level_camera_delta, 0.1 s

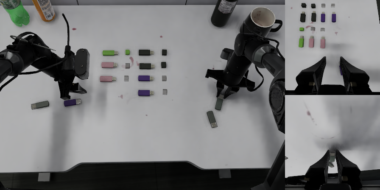R 273 833 338, -8 97 -24, 96 1 -30, 16. L -166 787 346, 43 91 0, 0 0 -100, 41. Camera 852, 2 93 37, 100 -2 0

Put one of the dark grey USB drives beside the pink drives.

R481466502504507500484 L500500500500500500501
